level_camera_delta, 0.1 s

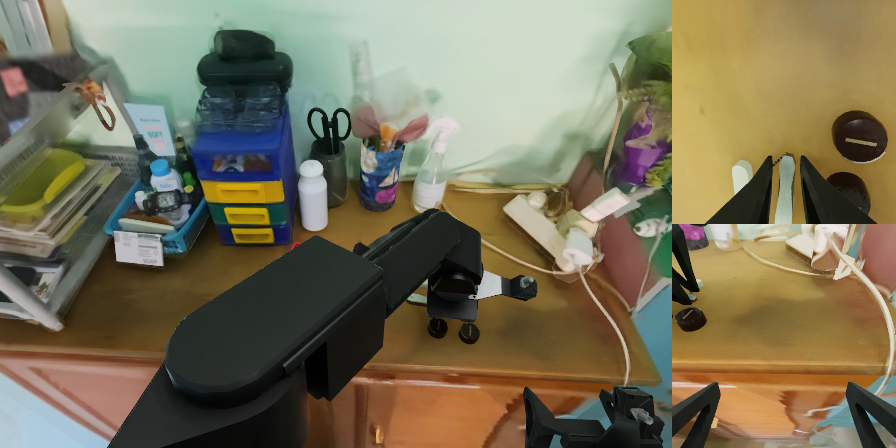R 306 536 191, 4 39 92, 100 0 -4, 99. L 178 533 337, 19 96 22, -17 25 -95, 21. Camera 550, 0 72 69, 100 1 0

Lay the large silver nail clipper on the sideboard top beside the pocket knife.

L501496501500500500506
